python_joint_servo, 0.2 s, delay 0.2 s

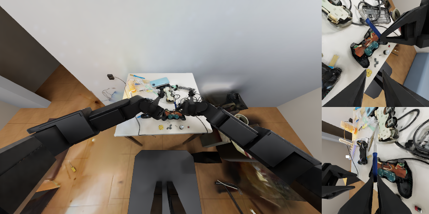R joints -16 33 46 -106 -82 -31 40, 481 -71 98, 33 65 -68, 10 -74 -66, 8. L joints 34 -33 -67 105 71 14 -55, 441 21 108, 2 -60 -80, -65 -62 45, 37. Torso joints 52. Base. Camera 219 26 583, 50 1 -87, 1 -100 -1
right.servo_j([-0.288, 0.571, 0.798, -1.858, -1.427, -0.540, 0.694])
right.gripper.move(0.008)
left.servo_j([0.588, -0.575, -1.173, 1.831, 1.244, 0.246, -0.960])
left.gripper.move(0.037)
torso.move(0.052)
base.move(0.000, 0.000, 0.000)

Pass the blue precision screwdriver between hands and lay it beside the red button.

right.servo_j([-0.112, 0.579, 0.628, -1.913, -1.569, -0.510, 0.618])
right.gripper.move(0.002)
left.servo_j([0.512, -0.514, -1.058, 1.836, 1.344, 0.421, -0.871])
left.gripper.move(0.034)
